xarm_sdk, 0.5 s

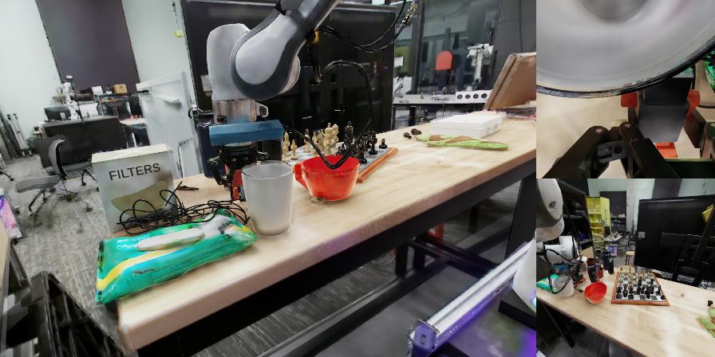R 472 342 39, 4 1 -100, 31 95 2, 45. Camera -71 580 266, 83 -47 -31, -52 -85 -8
arm.set_servo_cartesian([471.5, 342.0, 38.7, 179.0, 1.8, 161.7])
arm.set_gripper_position(433)

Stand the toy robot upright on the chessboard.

arm.set_servo_cartesian([482.8, 337.6, 183.8, 178.0, -1.2, 159.6])
arm.set_gripper_position(46)
